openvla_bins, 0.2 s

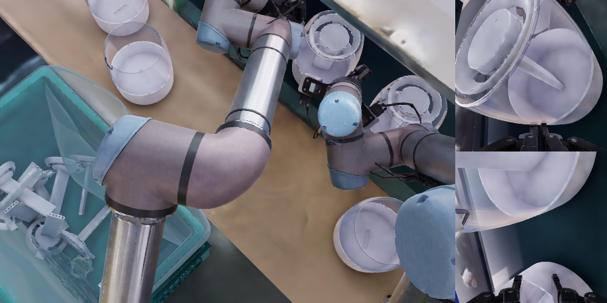R 291 -171 1084, 28 -35 89, -65 62 44, 37. L 188 -309 1124, 70 22 69, -64 62 46, 6. Camera 1066, 0 -31 -95

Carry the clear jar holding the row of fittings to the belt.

130 130 128 128 128 128 105 126 126 129 128 128 128 18
